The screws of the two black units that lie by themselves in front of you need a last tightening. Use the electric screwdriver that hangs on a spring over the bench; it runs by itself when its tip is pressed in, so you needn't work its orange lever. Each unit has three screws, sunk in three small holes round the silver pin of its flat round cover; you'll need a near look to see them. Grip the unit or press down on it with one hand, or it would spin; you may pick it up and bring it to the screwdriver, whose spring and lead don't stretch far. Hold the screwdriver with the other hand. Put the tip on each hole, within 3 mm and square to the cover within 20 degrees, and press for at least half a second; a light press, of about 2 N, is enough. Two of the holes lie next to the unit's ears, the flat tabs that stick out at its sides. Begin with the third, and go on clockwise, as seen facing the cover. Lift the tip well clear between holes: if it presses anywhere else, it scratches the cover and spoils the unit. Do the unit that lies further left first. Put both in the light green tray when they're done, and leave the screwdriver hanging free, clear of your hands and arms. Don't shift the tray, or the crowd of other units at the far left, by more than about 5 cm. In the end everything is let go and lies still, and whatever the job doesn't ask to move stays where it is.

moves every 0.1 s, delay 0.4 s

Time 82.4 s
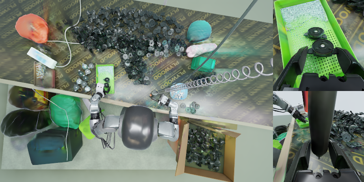C587 R526685256413513547547500588035e560666188 L438705274524569568595498468060e435663198

L491508492495498502490
L492507493496498502490
L495504496497499502490
L496502497
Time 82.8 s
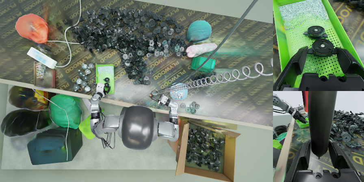C587 R526685256413513547547500588035e560666188 L438706274524569568595498468060e435664199

L498501498
hold
hold
hold
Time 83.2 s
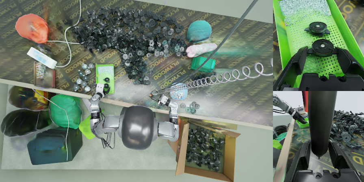C587 R526685256413513547547500588035e560666188 L437708272523571566595498469060e435664199

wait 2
R500500500500500500521 L500500500500500500514
R500500500500500501521 L500500500500500500513
R500500500500500501518 L500500500500500500510
hold
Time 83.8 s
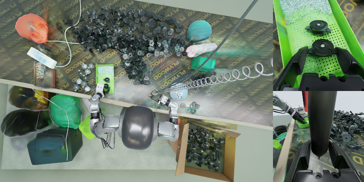C587 R526685256413513547547500588035e560666188 L436708272522572566595499470060e434664199

hold
hold
hold
R511498494499500500527 L500489500
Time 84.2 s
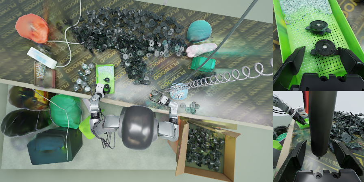C587 R526684256413512547547500588054e560667188 L436708272522572566595499470072e434664199

R522497488500500500527 L500477499
R539493482500501499515 L501461496501500499500
R549490480500501498500 L502451494502500498500
R557484486497504494500 L502448490504500498510
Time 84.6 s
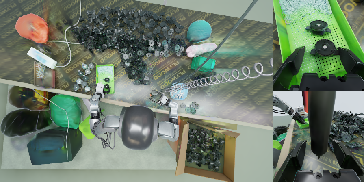C587 R526685255413512547547500588061e560666188 L436708272522572566595499470072e434663198

R560479493496507491500 L502449487505500497510
R557476499494508489500e529461496 L501460488505500497506
R555475502494509489500e527459499 L501469490504499497500
R543479504495508491500 L500484495503499498500
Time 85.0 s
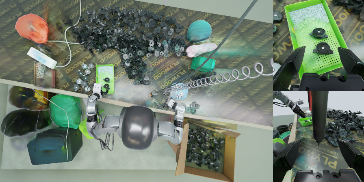C587 R539683249413515547547501588081e564661185 L436694270521572566595500470074e432659197

R534482505497508494500 L500494497
R521489504499505496500
R512495502500503497500
R506498501
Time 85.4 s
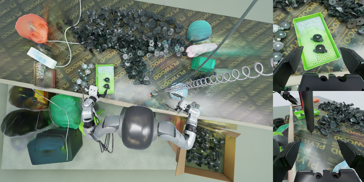C587 R557676247419530550553502585081e573649183 L436681267523567570595500469081e431656193

R505498501
R505499501
R505499501
R504500501
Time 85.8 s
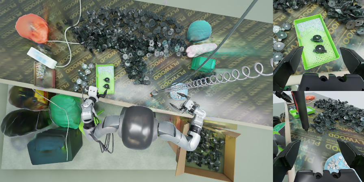C587 R563672248422533553557501582081e575645184 L436680266523567571595500469081e432656192

R502500500
hold
hold
hold
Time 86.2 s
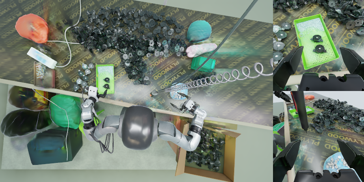C587 R564672248423534554557500582081e575645184 L436680266523567571595499470081e432656192

hold
hold
hold
hold
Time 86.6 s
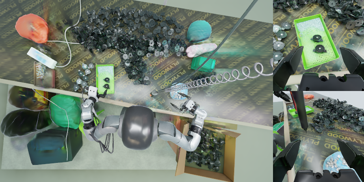C587 R564672248423534554558500582081e575645184 L436680266523567571595499470081e432656192

hold
hold
hold
hold
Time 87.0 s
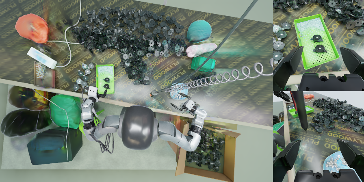C587 R564672248423535554558500582081e575645184 L436680266523567571595499470081e432656192

hold
hold
hold
